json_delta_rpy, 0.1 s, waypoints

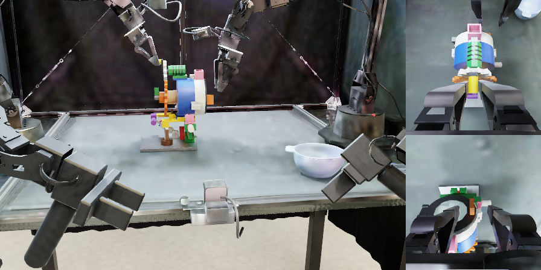R 20 -68 183, -1 34 -94, -100 4 2, 41. L 69 102 238, -1 -58 -82, -100 2 0, 9. Camera -1022 106 369, 95 -11 -30, -12 -99 0

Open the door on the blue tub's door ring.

{"right": {"position": {"x": 1.0, "y": 2.7, "z": 0.0}, "rotation": {"roll": -0.2, "pitch": -0.7, "yaw": 1.1}, "grip": 0.66}, "left": {"position": {"x": 13.3, "y": 0.3, "z": -2.3}, "rotation": {"roll": -0.1, "pitch": 0.1, "yaw": 0.7}, "grip": 0.00}}
